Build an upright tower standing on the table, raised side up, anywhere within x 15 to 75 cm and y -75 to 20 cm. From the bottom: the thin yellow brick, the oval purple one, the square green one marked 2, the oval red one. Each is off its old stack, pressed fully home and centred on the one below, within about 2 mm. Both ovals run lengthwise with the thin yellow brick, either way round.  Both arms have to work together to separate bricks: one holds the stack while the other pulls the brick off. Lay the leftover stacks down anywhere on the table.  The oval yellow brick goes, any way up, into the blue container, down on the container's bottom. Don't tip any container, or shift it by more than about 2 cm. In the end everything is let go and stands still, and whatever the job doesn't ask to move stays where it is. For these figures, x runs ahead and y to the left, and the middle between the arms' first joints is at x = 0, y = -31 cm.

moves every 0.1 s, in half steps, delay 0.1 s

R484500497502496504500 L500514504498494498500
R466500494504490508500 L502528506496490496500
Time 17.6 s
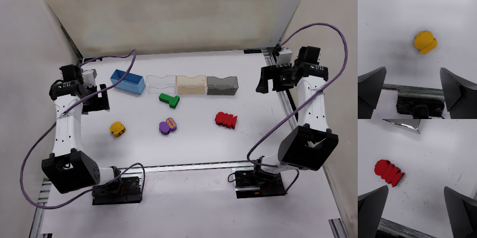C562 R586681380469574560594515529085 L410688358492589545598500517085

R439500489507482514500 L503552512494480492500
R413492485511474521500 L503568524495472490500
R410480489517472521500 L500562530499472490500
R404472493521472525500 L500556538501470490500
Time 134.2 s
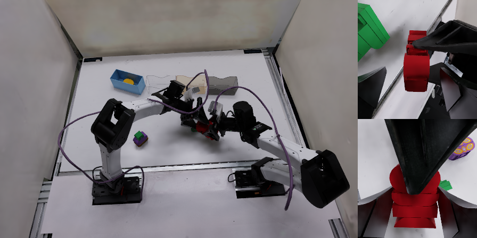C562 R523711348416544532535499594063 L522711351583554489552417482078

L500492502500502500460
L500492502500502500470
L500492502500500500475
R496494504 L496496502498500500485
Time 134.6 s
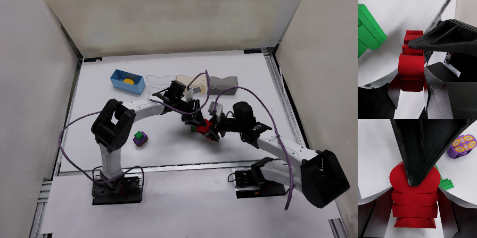C562 R523712347416545532535500594063 L523711350583554488551416481032

R496494504 L496496502498500500485
R498494504 L496496502498500500485
R498494506 L496496502
R498494504 L496496502
R500496504 L494492504
R504500502 L490490505
R512504499 L482484507
R520510495 L473480511
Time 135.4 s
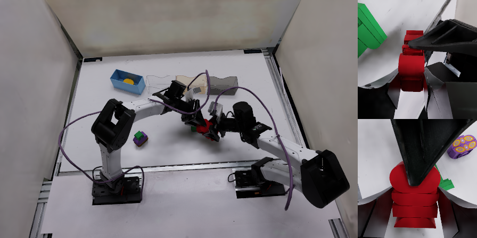C562 R523712347416545531535500594063 L523711350583554488552417481032

R529518492 L461474514
R536528492 L451470519
R543540490493502490490 L429470522507500510490
R545550488487506483490 L408472527517500519490
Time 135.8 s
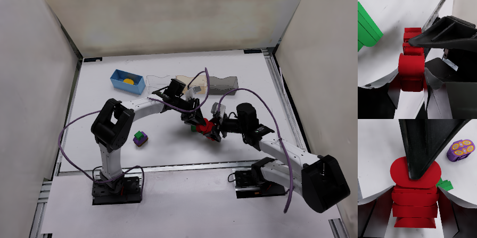C562 R525711347415541532535499594063 L520709350583554486551416482031

R525536485485502479490 L409460513527506526490
R515530485481502475490 L412452501537514528490
R510520493485502477490 L426460496533512524490
R506512498487502475490 L418468493531510526490
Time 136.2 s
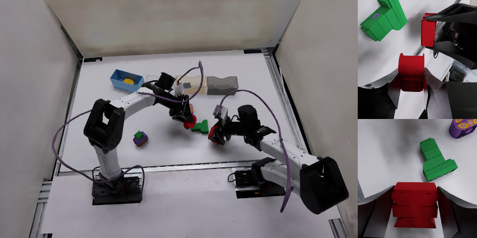C562 R530718345420551532539504592063 L507707353576564489561424475031

R506508498489502473490 L410476491529510528490
R506508496489502473490 L408476491528508530490
R508508494488504471490 L402470491530508530490
R512510495488504471490 L400470489532510530490
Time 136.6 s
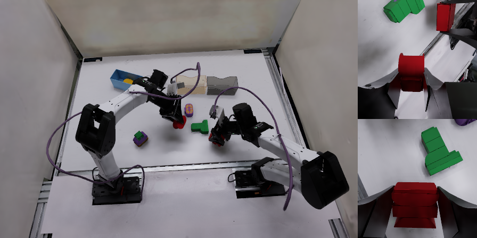C562 R531720344427562529541506591063 L496705352566574493568436464031

R512510493488504471490 L399472484530510530490
R512510493488504469490 L395476482530510532490
R513508491488504469490 L391484476528510534490
R513506491488506469490 L393490472526510533490
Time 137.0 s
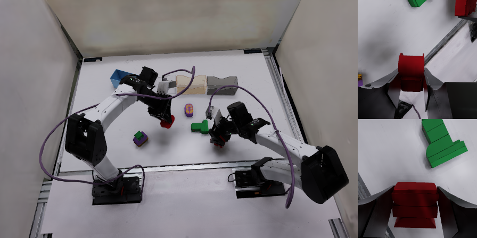C562 R532722342436573526542505590063 L483700351557582502573451453032

R514508493490506469490 L392498468524510535490
R516510493490506469490 L390504468524510537490
R514510495491504473490 L401506473522508535490
R512520497493504480490 L403510473526508537490
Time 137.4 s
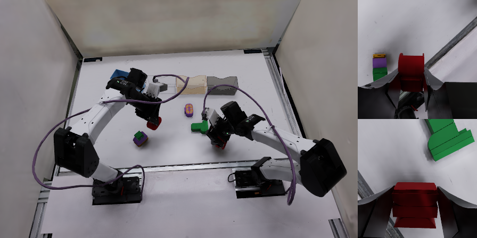C562 R533723341447582523544503590063 L469698348545589511576468444032

R508532500497504486490 L403512475528508542490
R504526502499502490490 L423512480522506533490
R502532502498500494490 L433516486524506535490
R500536500 L438524493526506539490
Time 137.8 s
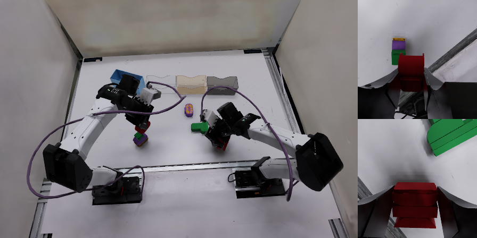C562 R535727341453586522546502589063 L458698344532593520577487438032

R500538500 L448540495520506539490
R498534500 L464542504518506535490
R496520504 L479530513515504525490
R494512506 L487530515507502518490
